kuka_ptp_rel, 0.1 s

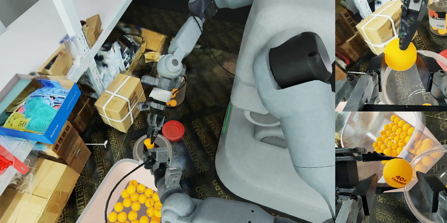R joints -7 71 -65 97 109 -21 17, 316 254 303, 0 79 -61, 57 -50 -65, 53. L joints 109 -41 -43 -99 -19 -30 37, 313 269 292, 62 -71 -34, -79 -54 -29, 37. Camera 129 578 1023, 19 -54 -82, -94 -33 0

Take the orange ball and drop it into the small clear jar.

R: PTP_REL {A1 -0.16, A2 0.52, A3 -0.08, A4 -0.55, A5 -0.18, A6 0.18, A7 -0.03}
R: GRIP(52.6)
L: GRIP(32.9)
